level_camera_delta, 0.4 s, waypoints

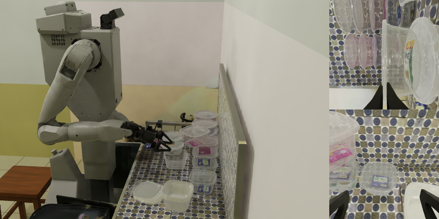R 25 742 1502, 93 37 -10, -11 -2 -99, 89. L -26 886 1946, 98 1 -19, -1 100 1, 5. Camera 996, 0 34 94, 100 0 0

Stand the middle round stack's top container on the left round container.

R500498499 L500507499500501499495
